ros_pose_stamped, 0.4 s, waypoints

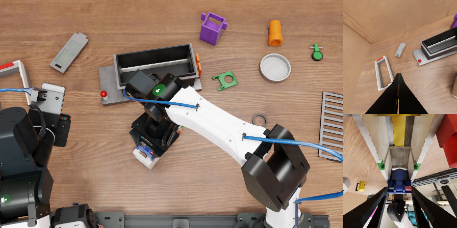R 191 90 108, -37 31 -88, -62 -79 -2, 48. L 254 292 262, 81 12 -57, -9 -94 -34, 0. Camera 28 35 895, 31 -1 -95, 0 -100 1
right_pose: {position: {x: 0.1906, y: 0.0902, z: 0.1079}, orientation: {x: -0.917, y: 0.314, z: 0.230, w: 0.088}}
right_gripper: {position: 0.0483}
left_pose: {position: {x: 0.2542, y: 0.2925, z: 0.2624}, orientation: {x: -0.879, y: 0.120, z: -0.443, w: 0.131}}
left_gripper: {position: 0.0000}

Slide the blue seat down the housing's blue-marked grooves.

right_pose: {position: {x: 0.1919, y: 0.0896, z: 0.0988}, orientation: {x: -0.916, y: 0.315, z: 0.234, w: 0.084}}
right_gripper: {position: 0.0050}
left_pose: {position: {x: 0.2541, y: 0.2924, z: 0.2623}, orientation: {x: -0.878, y: 0.120, z: -0.443, w: 0.132}}
